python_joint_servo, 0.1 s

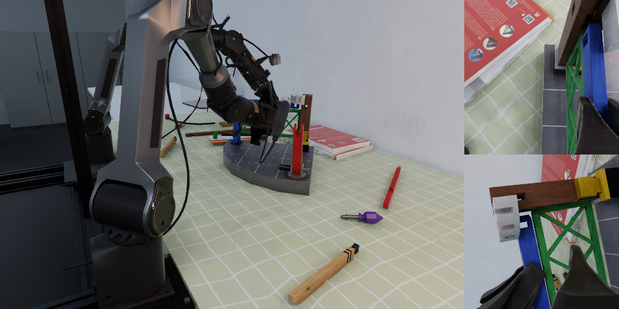R joints 41 107 -57 32 -31 69, 427 -4 135, 85 39 -35, -34 -9 -93, 31. L joints -19 113 -98 -23 45 34, 477 78 170, 47 -44 -77, -68 -73 1, 10. Camera -46 -676 337, 42 84 -34, 89 -45 0
right.servo_j([0.719, 1.860, -0.990, 0.562, -0.545, 1.196])
right.gripper.move(0.031)
left.servo_j([-0.324, 1.964, -1.709, -0.400, 0.791, 0.591])
left.gripper.move(0.010)

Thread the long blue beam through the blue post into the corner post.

right.gripper.move(0.030)
left.servo_j([-0.330, 1.981, -1.734, -0.396, 0.795, 0.583])
left.gripper.move(0.000)
